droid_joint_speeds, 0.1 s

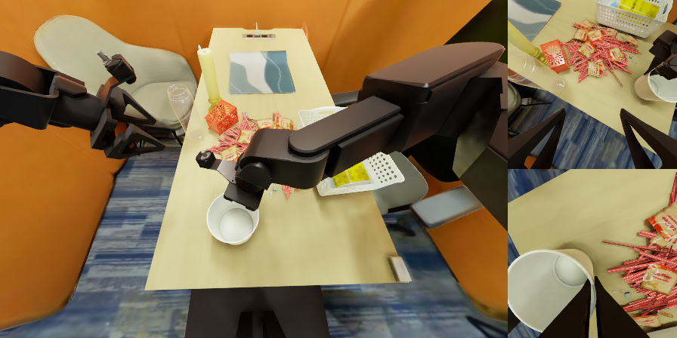R joints -76 13 104 -126 -81 -44 63, 361 49 83, 0 27 -96, 94 -33 -9, 5. L joints 67 -75 -73 119 82 -18 -50, 464 226 187, 29 -55 -79, -88 -47 1, 81. Torso joints 120. Base. Camera 221 24 443, 51 -2 -86, -2 -100 1

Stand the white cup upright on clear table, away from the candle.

[0.00, 0.00, 0.00, 0.02, 0.00, 0.00, 0.00, 1.00, 0.00, 0.00, 0.00, 0.00, 0.00, 0.00, 0.00, 0.18, 0.000, 0.000, 0.000, 0.00]
